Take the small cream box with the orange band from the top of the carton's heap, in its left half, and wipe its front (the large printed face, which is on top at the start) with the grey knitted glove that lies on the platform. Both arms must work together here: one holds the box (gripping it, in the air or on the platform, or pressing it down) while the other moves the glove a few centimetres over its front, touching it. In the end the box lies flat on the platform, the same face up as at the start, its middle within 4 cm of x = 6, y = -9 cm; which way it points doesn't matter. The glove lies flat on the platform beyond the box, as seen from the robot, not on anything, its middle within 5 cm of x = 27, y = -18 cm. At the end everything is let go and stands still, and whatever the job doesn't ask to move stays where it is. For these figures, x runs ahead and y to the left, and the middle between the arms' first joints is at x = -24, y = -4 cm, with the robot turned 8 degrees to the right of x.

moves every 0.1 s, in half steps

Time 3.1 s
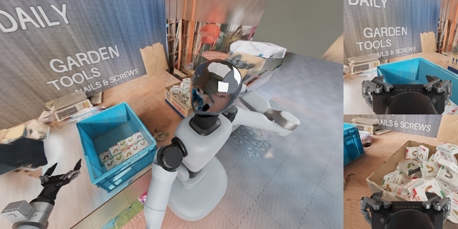C547 R571683470428559537545499589102e661640358 L381644311484526595598499517102e473662231

R475494517510490502500 L519506519495508503500
R451488537520482503500 L537514541490516507500
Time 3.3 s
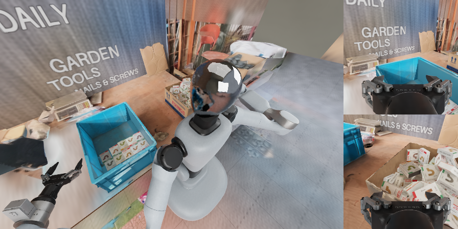C547 R568682473426557536541495591102e662641362 L383644313486528595599501514102e473661230

R420484559528472506495 L564524571483528511500e499456485
R404482575535466507495e504502629 L580530589478536514500e493440481
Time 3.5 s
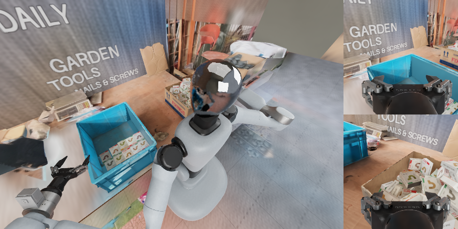C547 R559680479421551534531485594100e662642373 L390647321495533594600506504102e472658229

R414496581518462491494e495476667 L589536598473538517500
R434514582500464473500 L593532601475540517500
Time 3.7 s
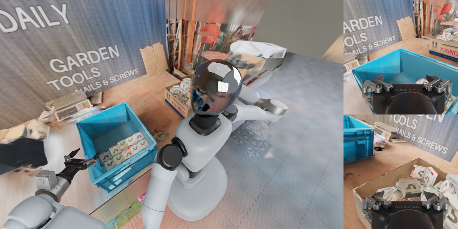C547 R551681486420554525517480597097e661639390 L398650330505541591599512490102e470653229

R448518586489466461500 L595532601475540517500e458446502
R457528583481468456500 L595534600474540516500e449438506
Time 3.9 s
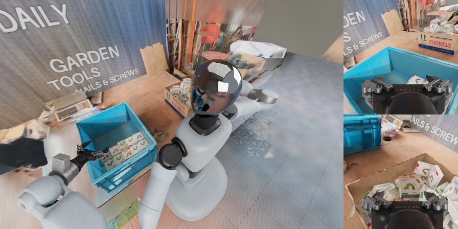C547 R546684493427567512501484599096e655634410 L407653340514549586596516475102e465648229

R447538572481478454495 L596534599474540516500
R437552562481490454495 L594534598475542517500
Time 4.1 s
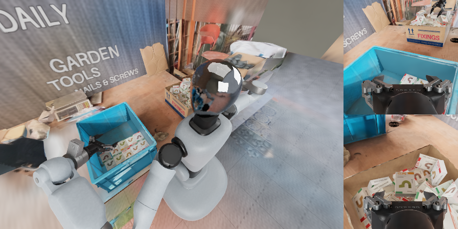C547 R541689500439579502493492599093e646630427 L416656350523558578590518460102e457643232

R438552532485498463494 L595532597475542517500
R447546516491504473500 L594532598475540517500
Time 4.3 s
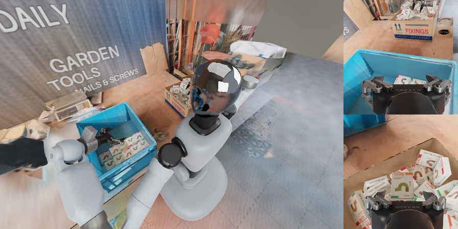C547 R534693502449586498493497600090e637628437 L425660360529566569582519446102e448639237

R477530503494504488500 L594532598476540519500
R494512501 L594532595475540517500
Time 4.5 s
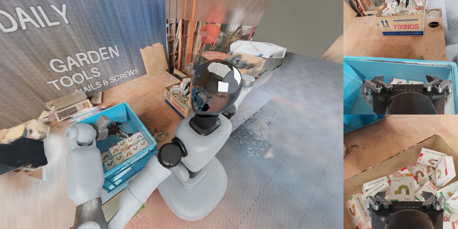C547 R532696502452587497493499600089e634627440 L434663370534574558572519434102e436634246

R504504503 L594530595475540517500
R503504501 L590530595477540516500
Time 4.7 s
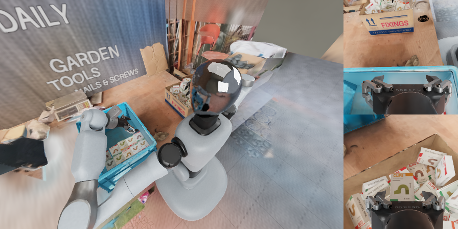C547 R532696503452587497493499600089e634627440 L443666379536581547561517423102e425629260

R503504501 L590532595477542516500
L587534594475540517500
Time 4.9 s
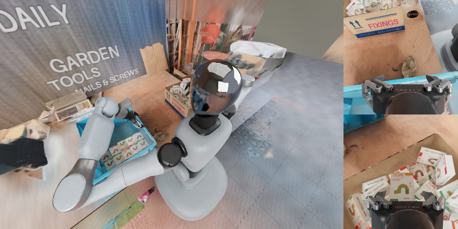C547 R532696503452587497493500600089e634627440 L452669389537586534548514413102e416623277

L585548586473542518500
L581560582472544519500
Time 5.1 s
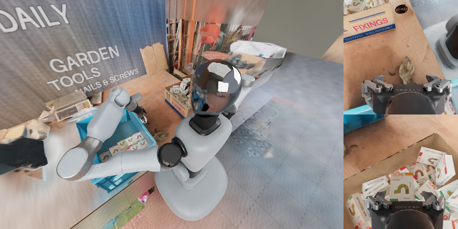C547 R533696503452587497494500600089e634627440 L460673398535592520533508406102e411618297

L567588560481536524500e500438665
L555612541491530530500e515446625
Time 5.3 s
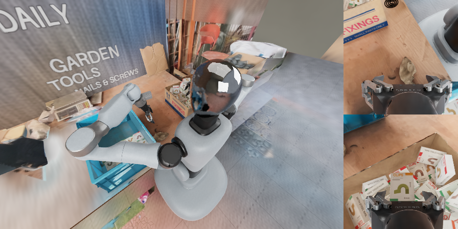C547 R533696503452587497494500600089e634627440 L466683405528595512521506402102e411612314

L535628507492526533500
L528634490496524531500
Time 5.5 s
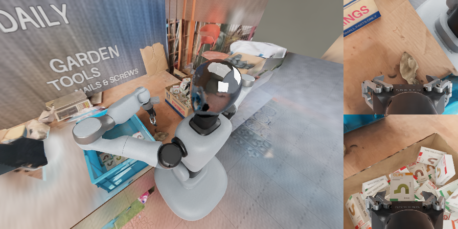C547 R533696503452587497494500600089e634627440 L469695407517598509511507401102e413610323

Re498488501 L524638481496522527500
Re498488501 L525638478496524527500e520504582
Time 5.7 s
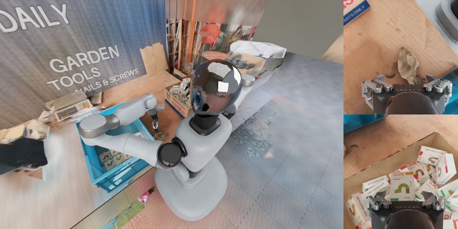C547 R533697503452588497494500600089e634627440 L471709406507599508503508400102e414612331

R499494503 L519634484497516520500e519514576
R496494500 L510630484495510512500
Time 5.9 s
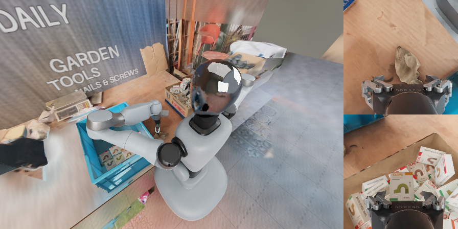C547 R533696503452587497494500600089e634626440 L472722405501600508497508400102e416614338

L503604489496504505500
L502578495
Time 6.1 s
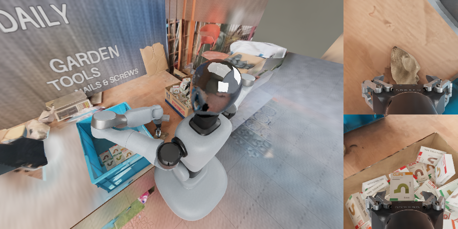C547 R533696503452588497494500600089e634626440 L473731404500600507495507400102e416618342

L500538500
L501514497e505496509
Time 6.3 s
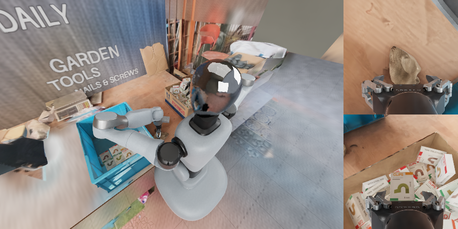C547 R533696503452588497494500600089e634626440 L473735404500600506496506400102e416620343

Le503488505
hold
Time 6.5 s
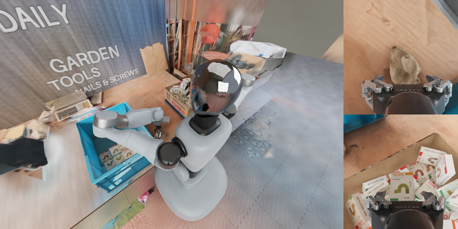C547 R533696503452588497494500600089e634626440 L473735404500600506496506400102e417619343

hold
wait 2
R487514498502500495500 L495510498493496499500
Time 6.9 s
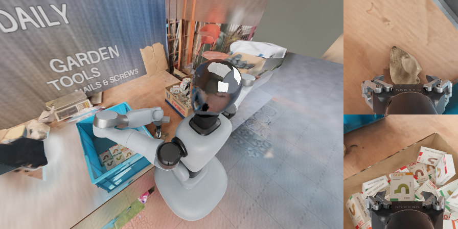C547 R533696503452587497494500600089e634626440 L473735404500600506496506400102e417619343

R474530493502500490500 L487518496484492499500
R474544489499498494500 L486532498489494501500
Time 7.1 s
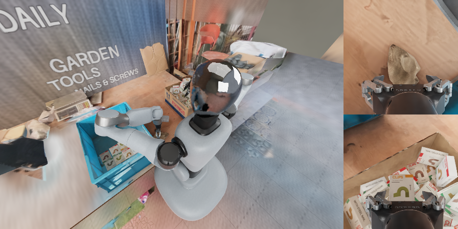C547 R529699502454589498494498600089e631625442 L472737404500600500499500400102e418620346

R485552492 L491542500e508506520
R495552496 L497542495e510504520
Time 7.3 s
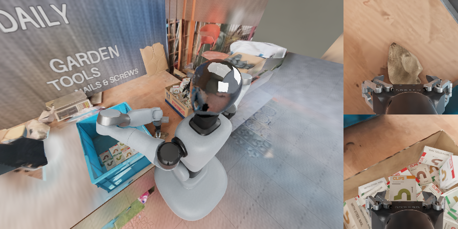C547 R527704502454589498493499600089e630626443 L471741404500600500499500400102e419621348

R496546497 L497536495
R499528498499500498460 L497520499498498501460
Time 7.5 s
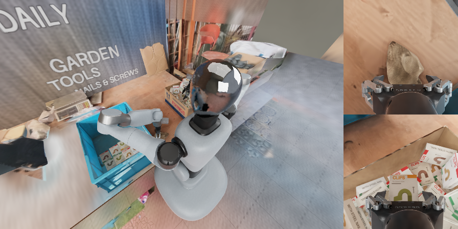C547 R527707502455589498493499600084e629626444 L471744404500600500499500400097e419621349

R504512498499500498460 L501508497497500499460
R503502501499502498460 L500500500500500500460
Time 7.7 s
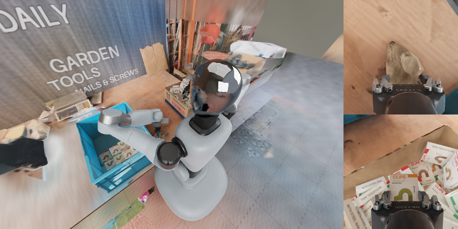C547 R527708502455589498493499600064e629626444 L471744404500600499499499400067e419621349

R503502501499502498460 L502500499500500500460e507478510
R503502501500500500460e498488501 L502500499500500500460e507478510
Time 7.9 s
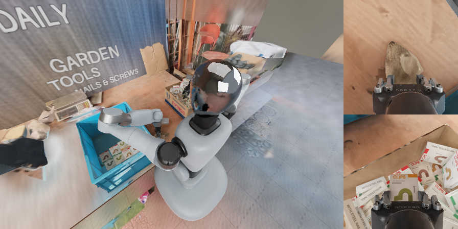C547 R527708502455589498493499600063e629626444 L471744404500600499500499400051e420620350

R503502501500500500460e500488500 L497498499500500500460
R504502500499500498460 L499500498500500500460
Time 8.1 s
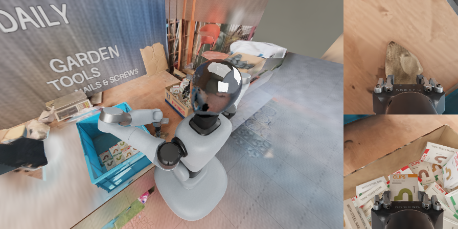C547 R527708502455589498493499600063e629625444 L470744404500600499499499400051e420619350

L502500499500500500460
hold
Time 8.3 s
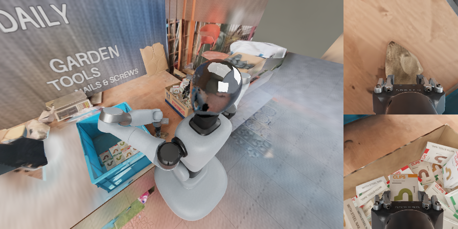C547 R527708502455589497493499600063e629625444 L471744404500600499499499400051e420619350

hold
hold
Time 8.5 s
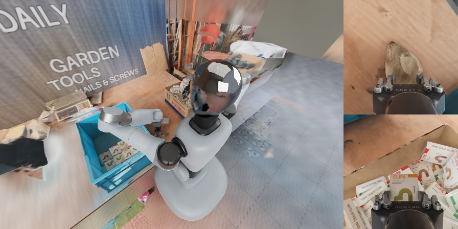C547 R527708502455589497493500600063e629625444 L471744404500600499499499400051e420619350

hold
hold
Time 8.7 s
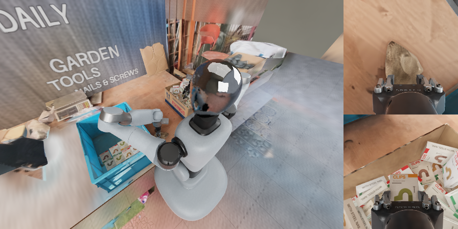C547 R527708502455589497493500600063e629625444 L471744404500600499499499400051e420619351

hold
R495486494 L503494501500502500490
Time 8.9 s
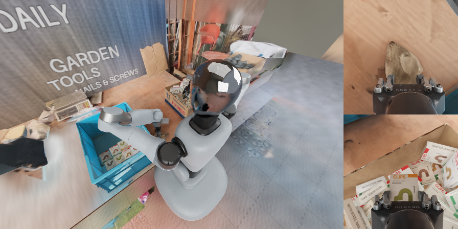C547 R527708501455589497494500600063e629625444 L471744404500600499499499400051e420619351

R490472485500498500490 L503488501500506500490
R486438482501488502490 L504480503500508500490
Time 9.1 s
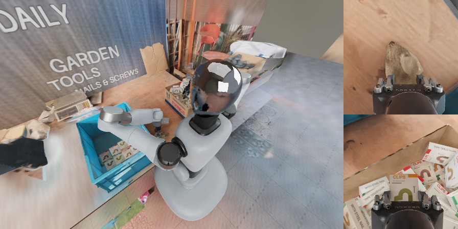C547 R527706499457590495492501600063e629624444 L471743404500600499497499400051e421618351

R484410486502482504490 L502478504500508500490
R471388475505474504490 L504474503500510500490e513460507
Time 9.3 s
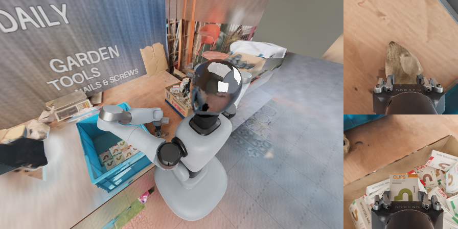C547 R526697497457590492485501599063e628622444 L472741404500600499494499400051e421615351

R463384454504468503490 L505472504502512499490e515454508
R448420421502466504490 L499468503501514502490
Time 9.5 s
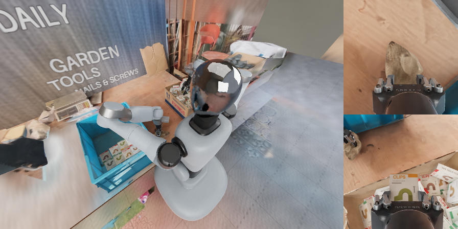C547 R523688491458590488474501597063e627620444 L472738404501600499489499401051e423610351

R439458399503468505490 L499468498501514502490
R439492378501468502490e490476503 L502464499501516502490
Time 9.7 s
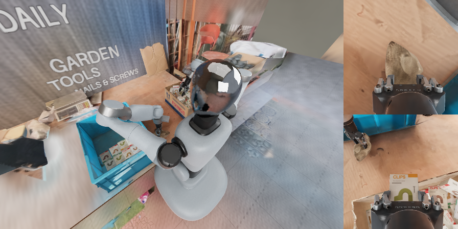C547 R517686480458589483464501593063e626619445 L472734404500600499484499401051e423607351

R441504377501468502490e485474506 L502460499500516500490
R449526380503466501490 L500458500500516500490
